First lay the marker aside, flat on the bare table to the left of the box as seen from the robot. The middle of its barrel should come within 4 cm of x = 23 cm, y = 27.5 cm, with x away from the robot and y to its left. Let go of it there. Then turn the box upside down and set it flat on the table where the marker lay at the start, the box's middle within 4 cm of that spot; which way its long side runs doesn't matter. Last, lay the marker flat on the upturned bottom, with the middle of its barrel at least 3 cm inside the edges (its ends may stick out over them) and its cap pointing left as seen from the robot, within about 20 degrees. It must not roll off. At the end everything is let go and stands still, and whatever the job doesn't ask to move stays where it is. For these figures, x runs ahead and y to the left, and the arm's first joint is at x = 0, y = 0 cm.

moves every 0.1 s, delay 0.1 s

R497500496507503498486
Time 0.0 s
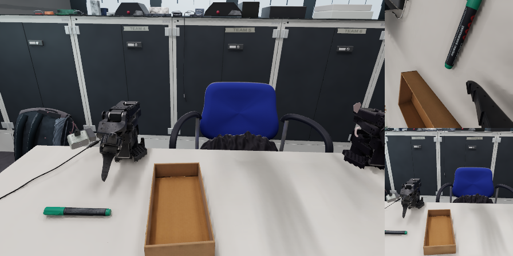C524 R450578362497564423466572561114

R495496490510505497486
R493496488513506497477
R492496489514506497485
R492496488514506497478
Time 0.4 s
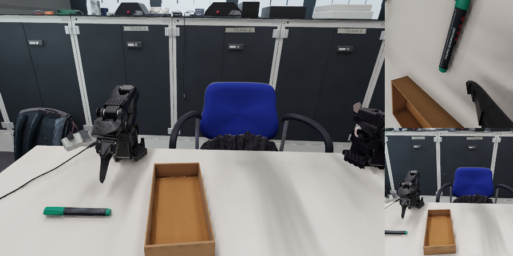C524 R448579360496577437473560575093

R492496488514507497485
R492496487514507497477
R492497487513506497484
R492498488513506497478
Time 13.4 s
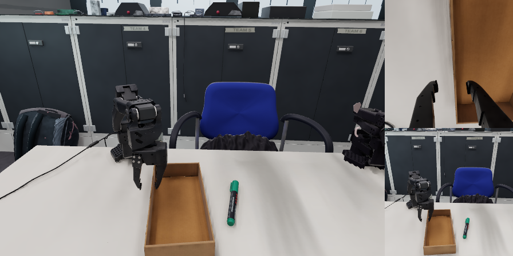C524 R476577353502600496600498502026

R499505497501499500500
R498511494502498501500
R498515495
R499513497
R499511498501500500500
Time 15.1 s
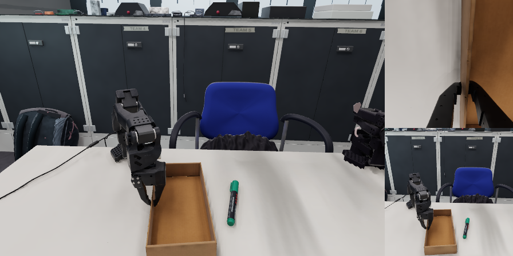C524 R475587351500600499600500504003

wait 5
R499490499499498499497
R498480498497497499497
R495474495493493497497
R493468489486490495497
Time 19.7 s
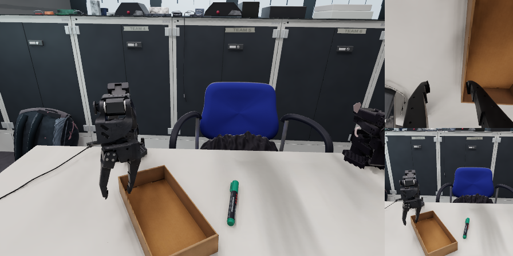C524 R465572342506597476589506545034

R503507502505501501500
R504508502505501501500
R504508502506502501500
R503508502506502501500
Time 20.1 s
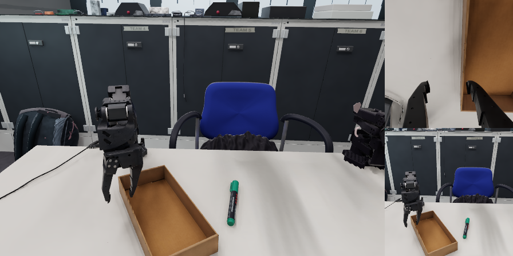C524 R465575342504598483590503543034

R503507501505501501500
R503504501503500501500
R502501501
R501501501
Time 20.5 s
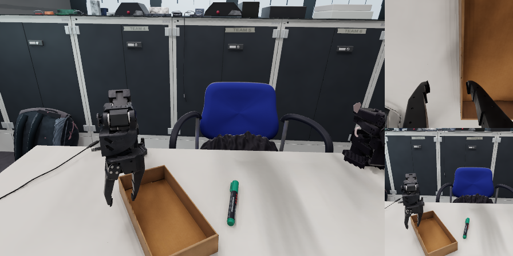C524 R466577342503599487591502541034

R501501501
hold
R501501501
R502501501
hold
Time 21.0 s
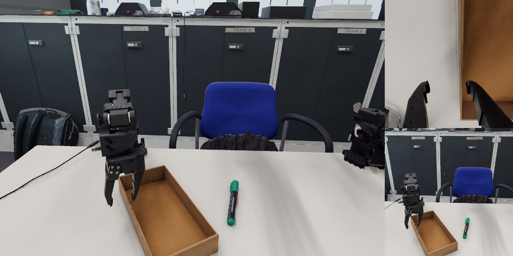C524 R466577342503599488591502542034

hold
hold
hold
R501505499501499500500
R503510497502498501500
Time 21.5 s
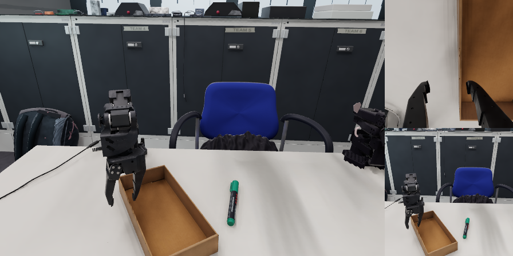C524 R466577342503599488591502542034

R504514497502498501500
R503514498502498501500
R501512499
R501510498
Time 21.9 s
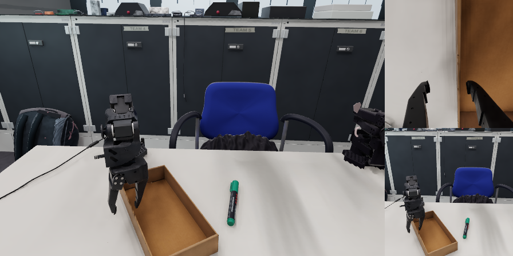C524 R467582342502600492590501543034

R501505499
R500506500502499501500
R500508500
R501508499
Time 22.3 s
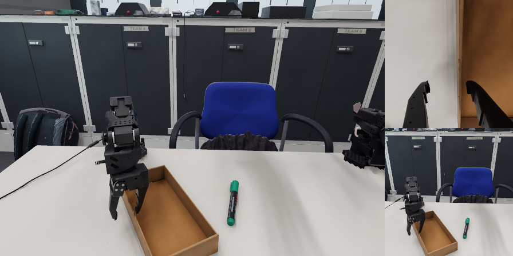C524 R467585341502600493590501543034

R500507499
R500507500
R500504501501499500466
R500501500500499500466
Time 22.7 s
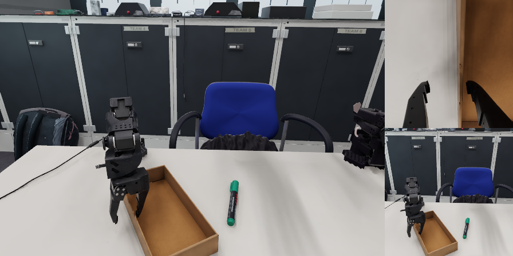C524 R468587341502600493590501543028

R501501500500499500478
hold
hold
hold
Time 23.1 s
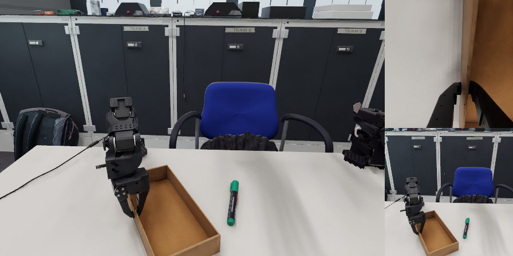C524 R468587341502600493590501543003

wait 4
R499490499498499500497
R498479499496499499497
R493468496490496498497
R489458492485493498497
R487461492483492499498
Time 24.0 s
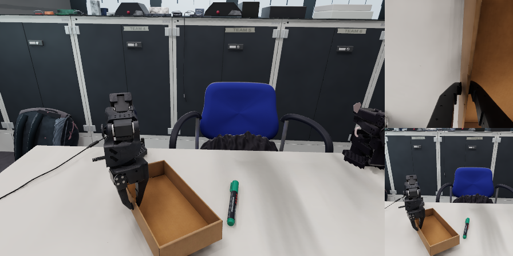C524 R468579340504599485586504550003

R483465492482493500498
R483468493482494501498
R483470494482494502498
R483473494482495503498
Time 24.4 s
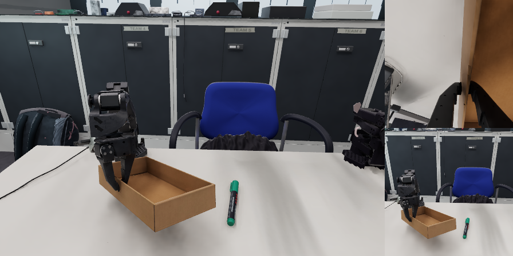C524 R462566338507593464578517560003

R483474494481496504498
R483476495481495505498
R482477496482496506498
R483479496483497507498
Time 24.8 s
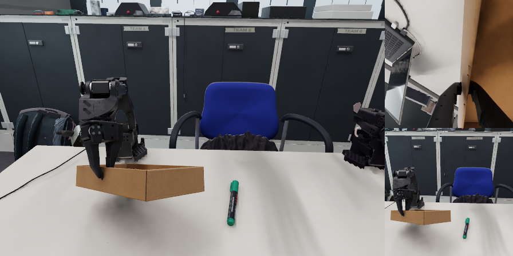C524 R457558335506582443570537561003

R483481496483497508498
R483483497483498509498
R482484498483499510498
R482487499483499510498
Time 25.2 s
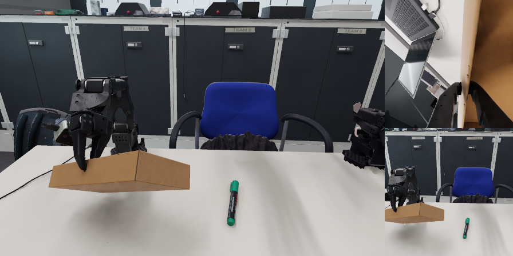C524 R451552333502567426560559555003

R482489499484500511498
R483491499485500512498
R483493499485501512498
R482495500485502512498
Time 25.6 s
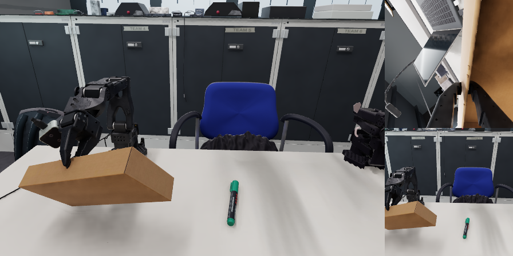C524 R446549332496548413546579541003

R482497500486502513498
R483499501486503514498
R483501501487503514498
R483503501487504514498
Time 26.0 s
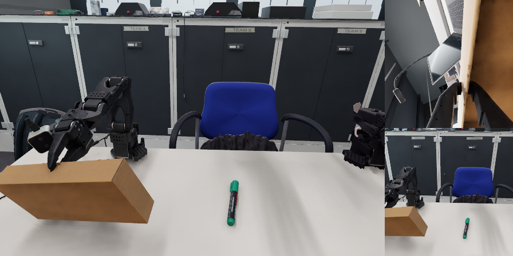C524 R440550331488529405529593524003

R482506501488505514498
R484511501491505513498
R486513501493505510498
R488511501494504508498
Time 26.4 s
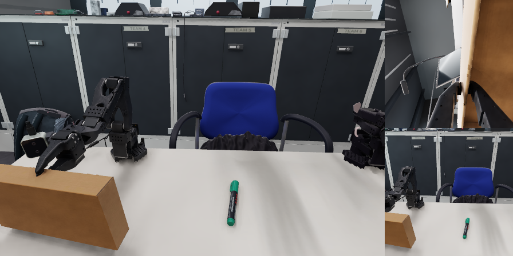C524 R435552331480508402510599506003

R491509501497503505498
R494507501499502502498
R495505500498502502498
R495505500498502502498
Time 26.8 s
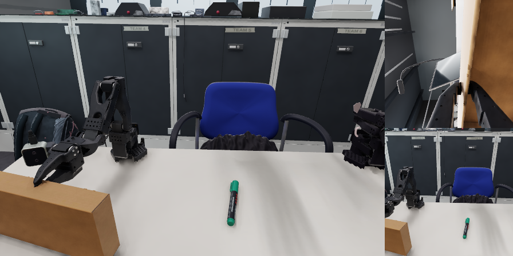C524 R433557331478503403503600502003

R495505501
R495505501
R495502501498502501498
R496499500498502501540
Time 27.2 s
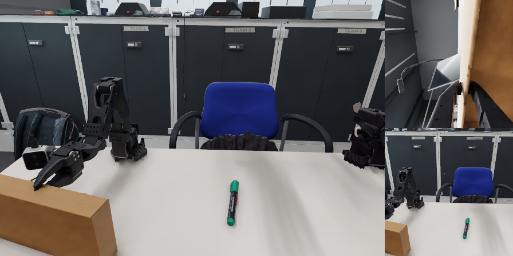C524 R433559331477501403501600500003

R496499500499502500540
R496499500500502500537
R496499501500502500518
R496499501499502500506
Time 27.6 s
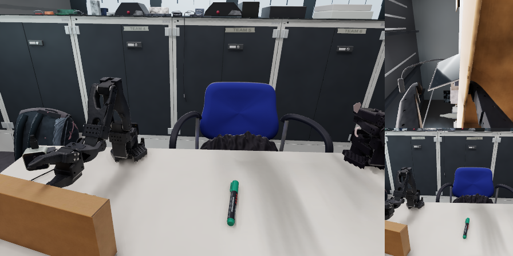C524 R433559331477500403501600500044

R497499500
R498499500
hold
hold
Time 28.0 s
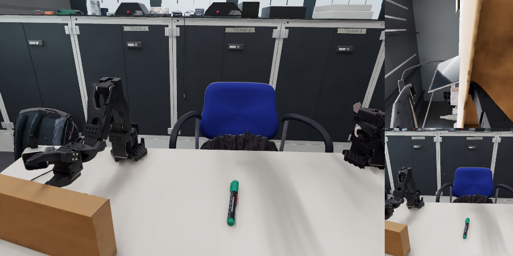C524 R432559332476500403501600500047

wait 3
R502504498508499498500
R503509496515498496500
R503506496516499496500
R503503496516498496500
R503501497516499496500
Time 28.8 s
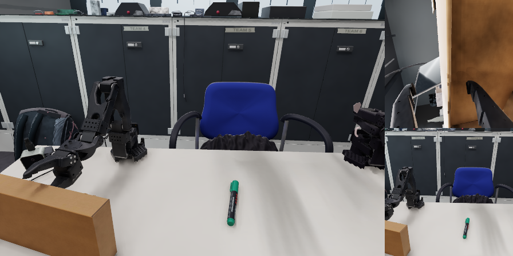C524 R432564331477524406507597523047

R502501498516499496500
R502501498517499497500
R502501498517499496500
R501500497516499496500
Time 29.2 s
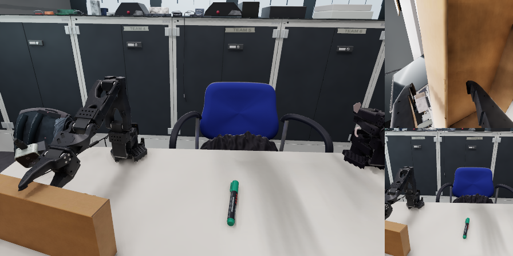C524 R432566331479550416513587548047

R500502498517500496500
R501504498518500496500
R501504498518500496500
R500504498518500496500
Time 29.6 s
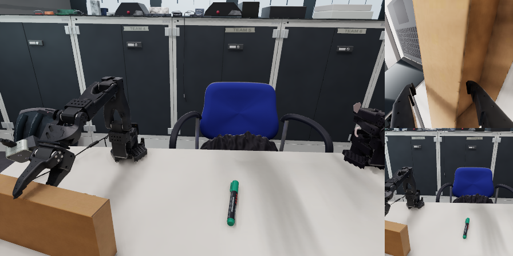C524 R432567330483571431518571569047

R500504498518500496500
R501502499510500498500
hold
hold
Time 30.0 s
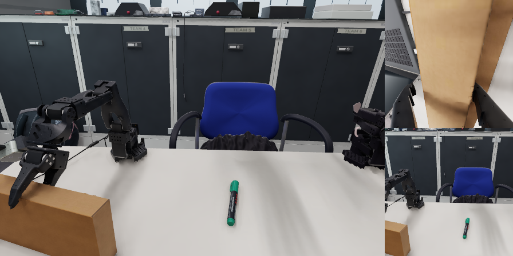C524 R431568329487583446521556580047

hold
R503503503
R506507505500499500500
R507503514
R508498521
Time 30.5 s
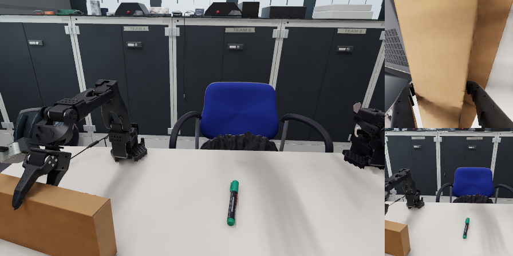C524 R432570331487583446521555581047

R508498524501499500500
R508498524
R510501524500498500500
R511503524
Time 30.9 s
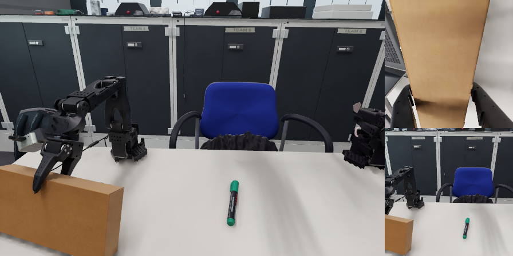C524 R434570341487585448521553582048

R510507523499497500500
R510512521499497501500
R510516518499492504506
R509517516499488507506
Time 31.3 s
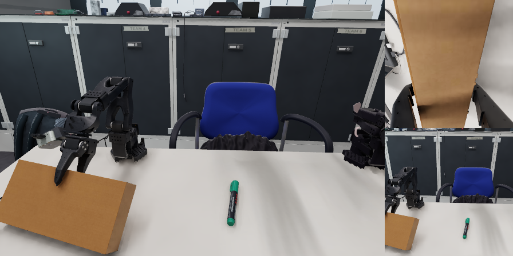C524 R438574351488585448518553583048

R508515513500486509522
R508512509500484510519
R507510506499483510531
R506509505499483511522
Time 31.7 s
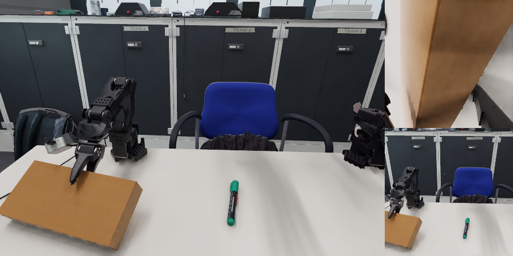C524 R440580356489584446494553584072

R506508504500484511526
R506508504500484510515
R505508504499484511515
R505509504500484511508
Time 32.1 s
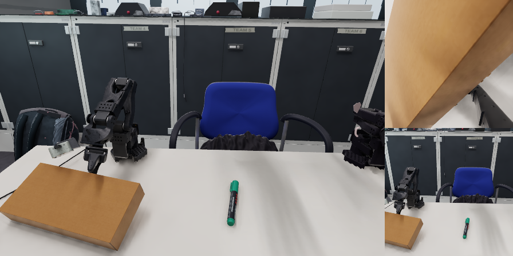C524 R442584358489582445466549580102

R505508504500484511508
R505508504500484511505
R505509504500484511500
R504508503500484511500
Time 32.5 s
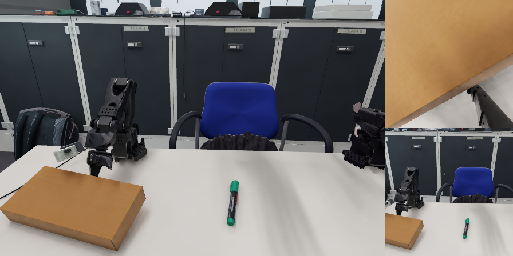C524 R443588360489581442441542569111

R504507503500484511500
R504507504501485511500
R504506504501485511500
R503505503500485511500
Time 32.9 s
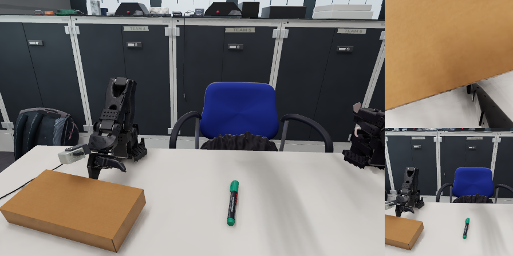C524 R444590361489579440421530554111

R503503503500484512500
R503501503501484512500
R504501508503489507500
R505500510505493503500
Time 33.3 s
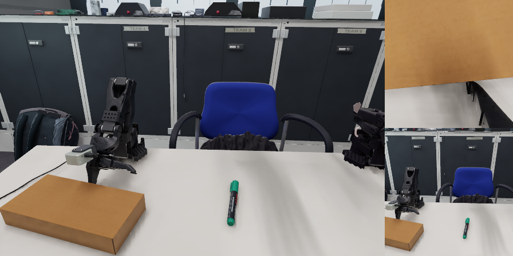C524 R445591362489578439408515536111

R505500509505494502500
R504499507503496501500
R503500507503498500500
R503500507503498500500
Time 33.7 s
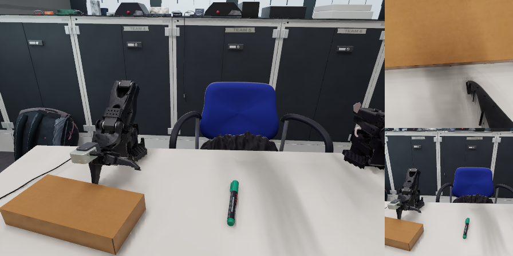C524 R446591366490582444406511532111

R504500507504498500500
R503500505503498500500
R502499502
hold
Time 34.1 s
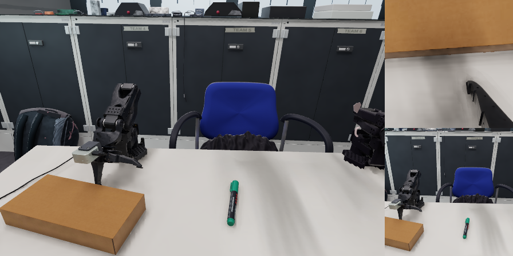C524 R447591369491585448406510532111

hold
hold
hold
hold
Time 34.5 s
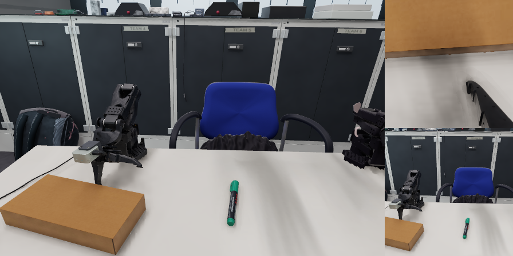C524 R447591369491585448406510532111

hold
hold
R501491500
R501481501502499500500
R504465497501497500500
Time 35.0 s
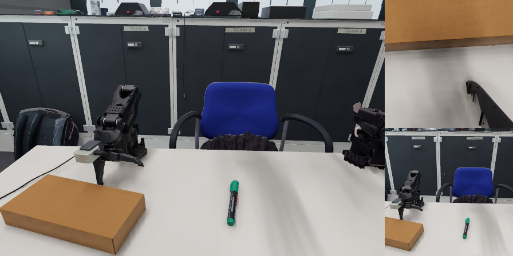C524 R447590370492587451405509531111

R507456496502496499500
R517464489500494496479
R525478484501493494479
R524487487503494494485
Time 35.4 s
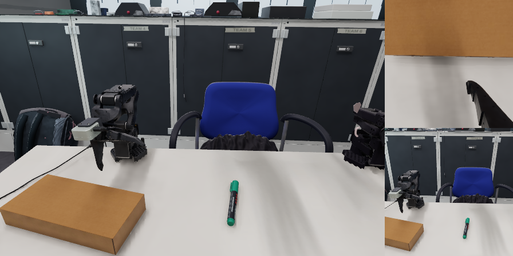C524 R452575367499587451404512523100

R525493486502496494477
R530498483502498493479
R528500484502498494486
R529500487502498494481
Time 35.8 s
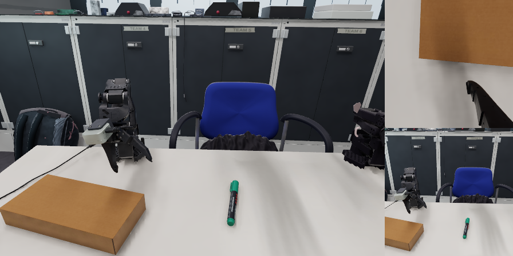C524 R463573361509589456404520519072

R533500488502499493483
R533501488502499493489
R534502492503499494488
R536502495504499494490
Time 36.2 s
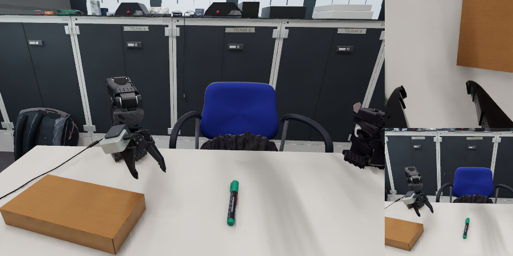C524 R476573356518589459406528519054

R536502495503498494493
R535503498503499495493
R536504500503499495494
R535505501503499495500
